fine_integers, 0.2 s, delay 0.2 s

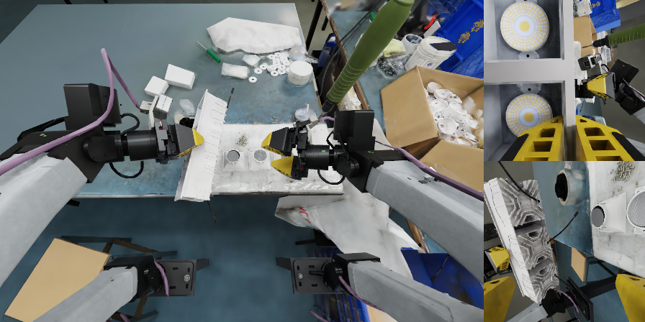R 275 -73 150, 26 89 -37, -7 -36 -93, 94. L 278 99 214, 32 -86 -39, -17 -46 87, 8. Camera 58 4 556, 44 -1 -90, -1 -100 0
27547,-7325,15044,-19383,2385,-2141,9359,27823,9879,21358,20010,333,4368,841

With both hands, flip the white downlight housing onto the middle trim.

28418,-7187,17220,-16968,2100,-2129,9438,28077,6961,23237,17062,2046,3260,0
